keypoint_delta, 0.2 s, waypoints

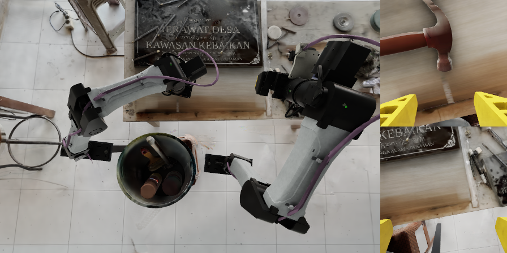R 280 490 179, 7 88 47, 99 -1 -13, 93. L -16 713 234, 4 99 17, 98 0 -21, 53. Camera 817, 4 99 11, 100 -4 0

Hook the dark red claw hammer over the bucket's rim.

R500502507490498500499502504 L499501499494501500503500499
